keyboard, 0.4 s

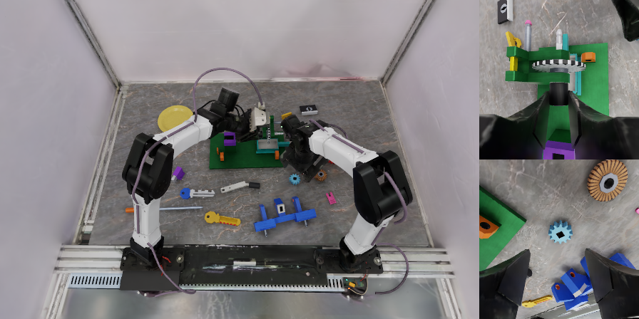R 166 898 443, 14 97 17, 70 2 -71, 78. L 34 849 568, 81 57 15, 3 21 -98, 24. Camera 962, -3 88 48, 100 3 0

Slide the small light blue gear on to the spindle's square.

R> x2 L> x10
